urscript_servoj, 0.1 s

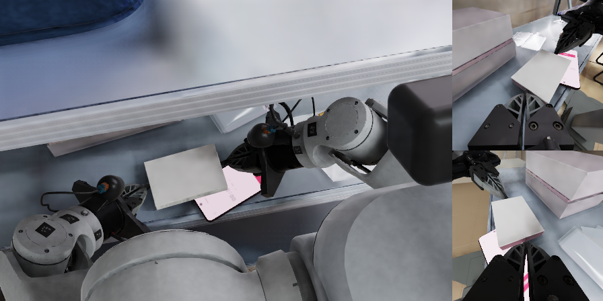R joints -88 -76 54 -84 -16 18 41, 333 100 32, 22 72 -65, 96 -29 0, 0. L joints 112 -79 -113 -90 19 0 -64, 314 247 33, 53 -54 -65, -72 -70 0, 0. Camera -30 170 947, 39 -7 -92, -19 -98 0
servoj([-1.5403, -1.3351, 0.9433, -1.4574, -0.2728, 0.3178, 0.7237]) # right
rq_move(255) # right
servoj([1.9592, -1.3843, -1.9778, -1.5653, 0.3270, -0.0001, -1.1194]) # left
rq_move(255) # left

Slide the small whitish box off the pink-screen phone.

servoj([-1.5223, -1.3731, 0.9255, -1.4314, -0.2813, 0.3213, 0.7170]) # right
servoj([1.9401, -1.3641, -1.9899, -1.5376, 0.3093, -0.0076, -1.1391]) # left
